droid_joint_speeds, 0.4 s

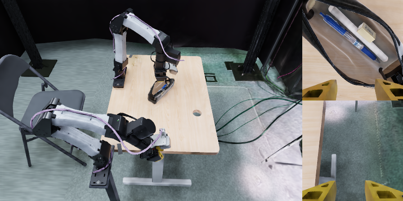R joints -1 50 33 -29 0 0, 265 -312 140, 69 0 -72, -1 -100 -1, 29. L joints -26 94 73 -70 0 -34, 254 187 117, -3 1 -100, 15 -99 -1, 38. Camera 241 -775 953, -2 68 -73, 100 4 0

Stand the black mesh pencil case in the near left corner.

[0.00, 0.00, 0.00, 0.00, 0.00, 0.00, 0.69, 0.00, -0.07, -0.09, 0.02, 0.00, -0.72, 0.60]
